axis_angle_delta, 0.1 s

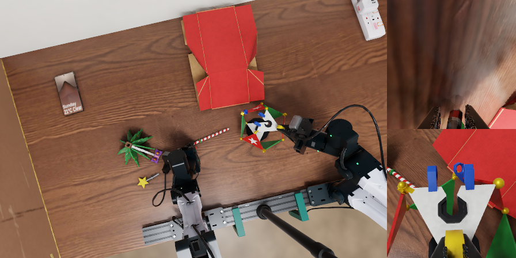R 255 -79 170, 55 67 -50, 77 -64 0, 10. L 273 213 19, 61 -29 -74, 79 11 60, 18. Camera 209 220 1043, 12 -3 -99, -23 -97 0

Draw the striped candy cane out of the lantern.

right position: 0.0 0.0 0.0; gripper: 0.0
left position: -3.0 -0.9 0.7; rotation: 0.66 -0.46 -0.60 1.8; gripper: 1.7
